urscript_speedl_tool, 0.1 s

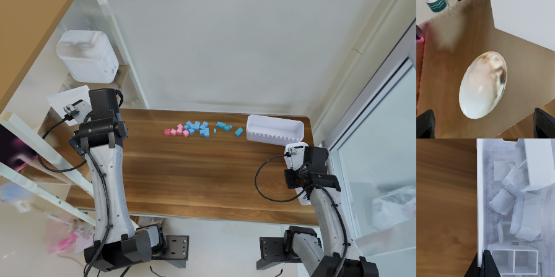R 290 832 355, 2 87 50, 98 -11 15, 1. L -358 591 369, -69 65 31, 54 18 82, 79. Camera 926, -2 85 52, 100 3 0

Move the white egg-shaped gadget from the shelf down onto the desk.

speedl(in_tool([0.047, -0.144, -0.023, 0.18, 0.02, -0.31]), a=5) # right
rq_move(255) # right
speedl(in_tool([0.010, -0.009, 0.092, 0.02, 0.03, -0.06]), a=5) # left
rq_move(48) # left
